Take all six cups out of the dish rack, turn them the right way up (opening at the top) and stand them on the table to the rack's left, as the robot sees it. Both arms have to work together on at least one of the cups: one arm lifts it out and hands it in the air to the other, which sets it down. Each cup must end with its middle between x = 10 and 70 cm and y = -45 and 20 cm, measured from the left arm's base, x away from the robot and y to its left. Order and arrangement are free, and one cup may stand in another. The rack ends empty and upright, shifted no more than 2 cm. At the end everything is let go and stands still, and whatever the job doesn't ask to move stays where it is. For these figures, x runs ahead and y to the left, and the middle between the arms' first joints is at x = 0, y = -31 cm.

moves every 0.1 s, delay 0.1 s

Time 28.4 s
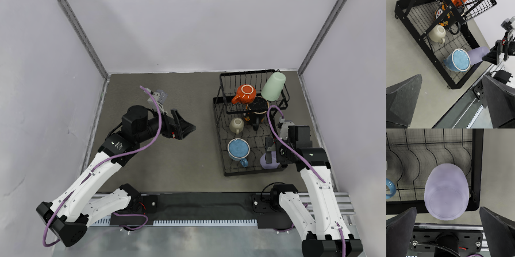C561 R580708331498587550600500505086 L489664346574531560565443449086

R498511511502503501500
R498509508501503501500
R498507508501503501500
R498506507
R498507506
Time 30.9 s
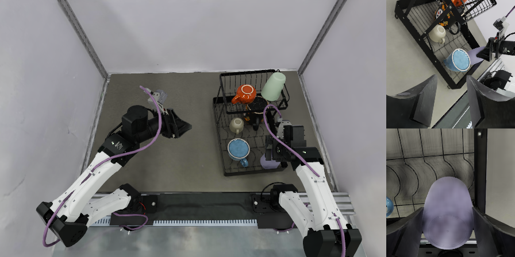C561 R580715336498586552600501502062 L489664346574531560565443449040

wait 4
R498491504 L500500501499499496500
R496481508 L501500501498498492500
R492472515 L501500502497497489500
R490463520 L500496502497497487500
R490460525509503504490 L500489502498497486500
R491460526516506508490 L501487502498497485500
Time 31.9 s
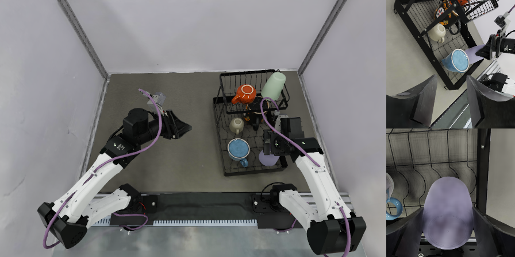C561 R577709341497587550600501503062 L488667347574529561563437454040

R494465523521508513490 L501488501498498485500
R493467525525509516490 L501490501498498485500
R491465527528508518490 L501490501498498486500
R489468527527507519490 L501489500498498486500
R485470526526505519490 L501488500498498485500
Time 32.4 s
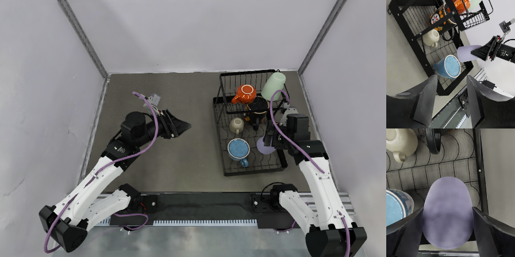C561 R575700348494574568599513495062 L488667348574523564556427461040

R484470526526505520490 L499489501498498485500
R481471523526504521490 L499490501498498485500
R479471522526503522490 L499489501498498485500
R476472519526501523490 L499489501499498485500
R474473518525499524490 L499489501499498485500
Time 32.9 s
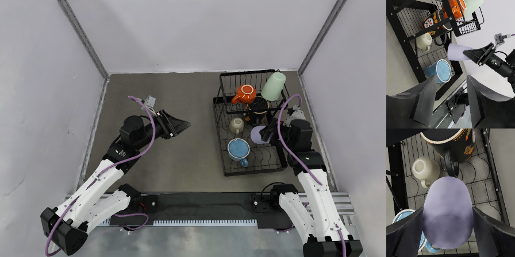C561 R571696354487554583593535492062 L487667349573516566547418468040

R469475516524497526490 L498489501499498486500
R466474515524496527490 L498488502499498486500
R462474512522494528490 L497488502499497486500
R459472509521493528490 L496489503498497485500
R456470503518490529490 L495490503498496485500
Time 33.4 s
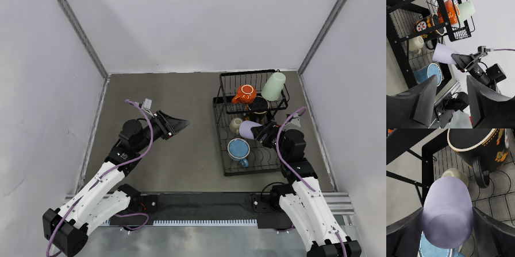C561 R561697357475533591581559501062 L487667349572509568537411473040

R454470497515488529490 L494490504498496485500
R454469490510485528490 L494489504499496486500
R453469486507483526490 L494489504499496486500
R456460485505482524490 L494489504499496486500
R459454485504481523490 L495490503499496486500
